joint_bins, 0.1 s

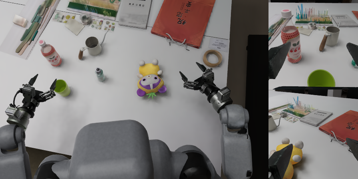R joints -100 54 74 130 42 -32 -31, 422 -313 211, 86 40 -32, 43 -90 3, 88. L joints 98 -57 -72 -133 -44 31 26, 419 329 219, 91 -32 -26, -33 -95 1, 88. Camera 22 -45 1159, 31 -1 -95, -7 -100 -1

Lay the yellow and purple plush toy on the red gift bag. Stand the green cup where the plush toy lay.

128 106 126 117 128 133 112 255 132 139 126 138 128 125 141 255
